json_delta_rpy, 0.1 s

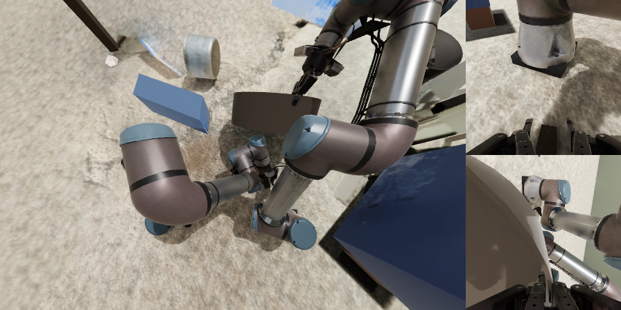R 489 -221 396, -78 41 -47, -52 -2 85, 6. L 193 -206 33, -62 -33 -71, -43 90 -3, 44. Camera 152 -31 837, 25 5 -97, 6 -100 -4

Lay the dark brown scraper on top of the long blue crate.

{"right": {"grip": 0.00}, "left": {"position": {"x": -0.3, "y": 0.0, "z": -1.0}, "rotation": {"roll": -0.2, "pitch": -0.1, "yaw": 0.2}}}
